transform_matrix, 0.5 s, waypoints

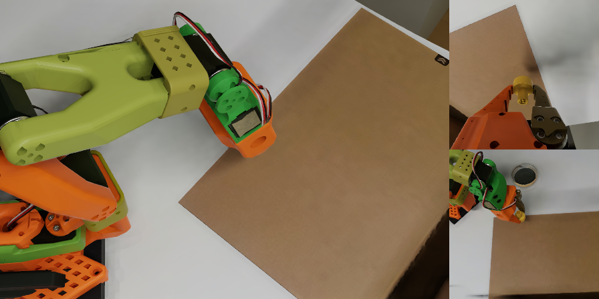R 161 83 48, 25 12 -96, -42 91 0, 23. Camera 119 -178 536, 3 45 -89, 100 -8 -1
matrix: -0.871 -0.423 0.249 0.161 -0.407 0.906 0.118 0.083 -0.276 0.001 -0.961 0.048; gripper: 0.023

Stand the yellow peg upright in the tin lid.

matrix: -0.575 -0.801 0.164 0.105 -0.769 0.598 0.226 0.163 -0.279 0.004 -0.960 0.049; gripper: 0.000
